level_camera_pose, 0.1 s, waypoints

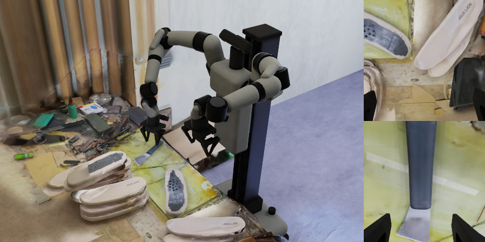R -138 1188 1569, -8 98 -16, 87 0 -49, 52. L 65 902 1161, 5 100 3, 57 -1 -82, 89. Base. Camera 1250, 0 56 83, 100 0 0
R466797642492598484587500451052 L516726540505600503557499418089 B500500500

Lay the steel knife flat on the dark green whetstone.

R466799642491598484587500450054 L516726540504600502557500418089
